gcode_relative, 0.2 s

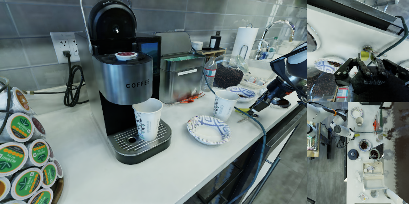R 560 -56 26, 40 11 -91, -28 96 -1, 45. Camera 338 618 373, 72 -48 -49, -55 -84 2

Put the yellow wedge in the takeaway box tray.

G91 G1 X0.0 Y0.0 Z0.0 A0.0 B0.0 C0.0 S44.1
